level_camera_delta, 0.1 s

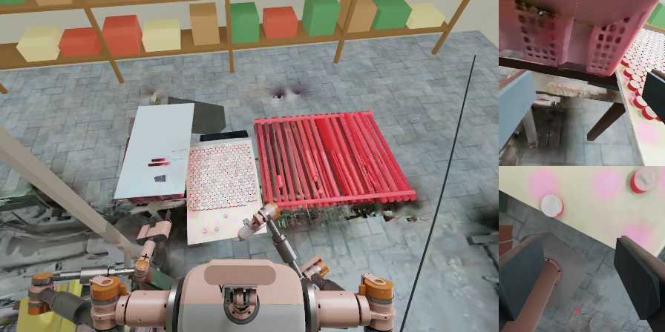R -1 1288 473, -12 98 18, 81 -1 59, 49. L -437 1260 553, 0 37 93, 96 -27 11, 78. Camera 1359, 0 83 56, 100 0 0

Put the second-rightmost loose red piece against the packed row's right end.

R469506498494494496499 L500498502500500500500
